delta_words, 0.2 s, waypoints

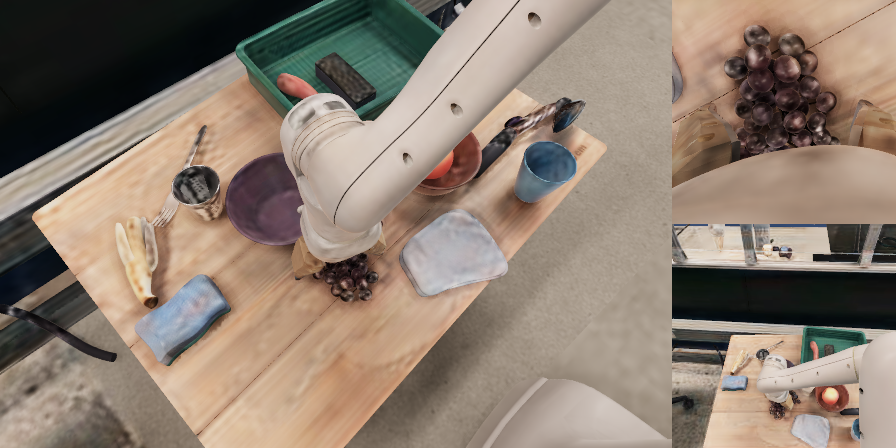R 8 599 246, -1 100 1, -96 0 -29, 108. Camera 616, 0 89 45, 100 0 0

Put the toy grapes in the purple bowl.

R down 2 near 1 tipaway 0 close 41
